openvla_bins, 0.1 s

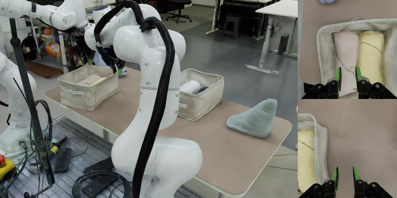R -158 -141 1436, 15 71 68, 89 21 -41, 31. L -335 -202 1547, 8 80 59, 89 21 -41, 30. Camera 732, 0 -88 -47

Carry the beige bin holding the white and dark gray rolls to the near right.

150 130 124 127 130 130 89 150 130 124 130 131 127 88
